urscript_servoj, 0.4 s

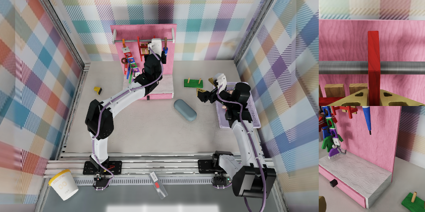R joints -5 56 44 -2 -45 -10, 324 -218 301, 76 63 -18, 64 -77 0, 81. L joints -41 112 99 19 -42 3, 505 18 383, 100 3 6, 2 -100 2, 7. Camera -161 1 954, 50 0 -87, -1 -100 -1
servoj([-0.0830, 0.9860, 0.7759, -0.0367, -0.7786, -0.1717]) # right
rq_move(32) # right
servoj([-0.7095, 1.9572, 1.7220, 0.3280, -0.7392, 0.0515]) # left
rq_move(237) # left

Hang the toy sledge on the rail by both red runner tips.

rq_move(30) # right
servoj([-0.7112, 1.9593, 1.7078, 0.3242, -0.7409, 0.0541]) # left
rq_move(255) # left
